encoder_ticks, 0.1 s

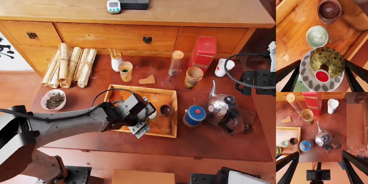R joints -12 76 98 -85 -6 -10, 268 -349 312, 47 0 -88, -1 -100 -1, 98. L joints -52 94 54 -20 0 0, 235 7 61, 30 -38 -87, -79 -61 0, 97. Camera -17 -1 709, 53 4 -85, 5 -100 -1
1910,2912,3160,1085,1982,1933,98,1452,3122,2660,1817,2044,2048,97

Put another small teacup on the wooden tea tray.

1910,2912,3160,1085,1982,1933,98,1452,3114,2664,1815,2045,2049,98
